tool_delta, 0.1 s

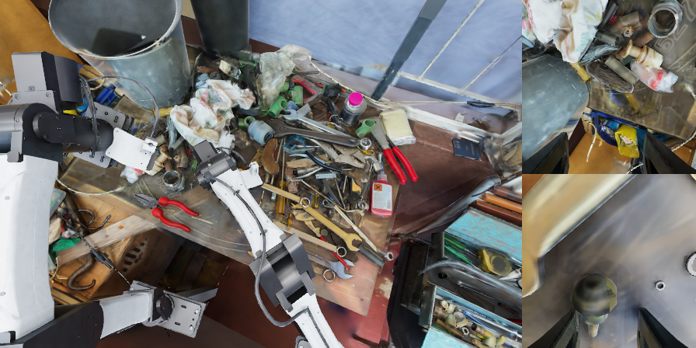R -92 736 224, 3 100 8, 47 5 -88, 42. L -291 457 268, -4 88 48, -39 43 -82, 52. Camera 753, -1 93 37, 100 1 0

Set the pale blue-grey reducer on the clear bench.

R504494502502499500492 L500500500500500500501
